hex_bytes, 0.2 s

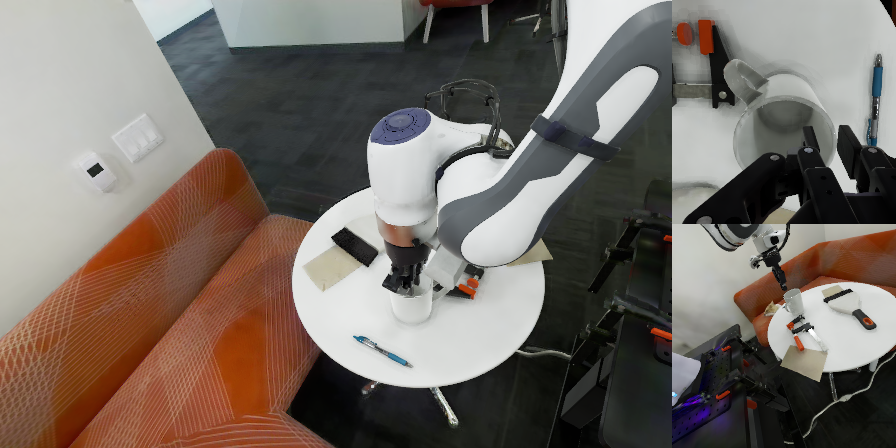R 29 562 349, 0 100 1, -61 1 -79, 22. Camera 718, -15 72 68, 98 20 0

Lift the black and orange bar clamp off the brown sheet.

861692803805802827BF6
